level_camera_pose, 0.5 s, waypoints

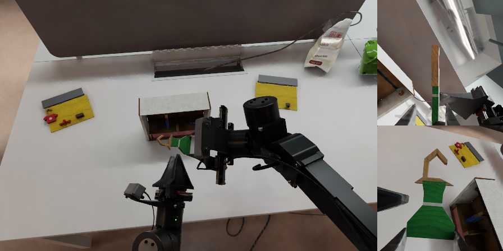R 7 513 247, -85 48 20, 8 -26 96, 43. L -34 519 210, 7 -26 96, 48 -84 -26, 26. Camera 748, 0 86 51, 100 0 0
R502628312415548520508474596043 L491630302507474596548416474026

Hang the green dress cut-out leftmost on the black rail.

R502629312415548520508474596032 L492629306507475596548416474027
